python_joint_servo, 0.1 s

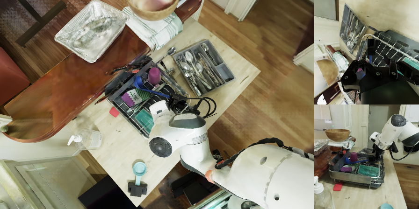R joints 0 13 13 -131 -68 143 29, 576 60 167, 40 -44 -80, -51 62 -59, 66. Camera 442 217 915, 23 -13 -97, -49 -87 0
arm.servo_j([0.008, 0.222, 0.231, -2.287, -1.185, 2.495, 0.503])
arm.gripper.move(0.066)

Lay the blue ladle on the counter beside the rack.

arm.servo_j([0.008, 0.268, 0.216, -2.250, -1.240, 2.505, 0.550])
